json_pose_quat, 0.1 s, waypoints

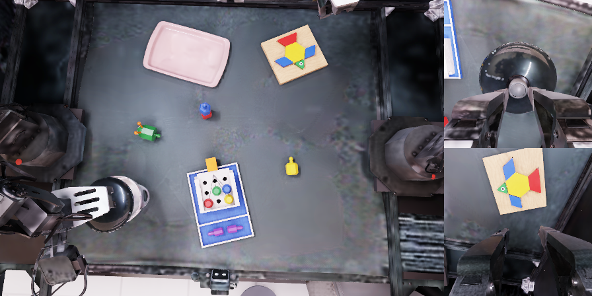R 281 -184 202, 1 0 -100, 96 27 0, 33. L -141 253 156, -5 -8 -100, -26 96 -7, 25. Camera -104 4 708, 15 1 -99, 4 -100 0
{"right": {"position": [0.281, -0.184, 0.202], "rotation": [0.003, 0.605, 0.796, 0.000], "gripper": 0.033}, "left": {"position": [-0.141, 0.253, 0.156], "rotation": [0.032, 0.130, -0.990, 0.038], "gripper": 0.025}}

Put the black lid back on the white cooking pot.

{"right": {"position": [0.281, -0.183, 0.202], "rotation": [0.003, 0.604, 0.797, -0.002]}, "left": {"position": [-0.137, 0.254, 0.135], "rotation": [0.005, 0.135, -0.991, 0.008], "gripper": 0.014}}
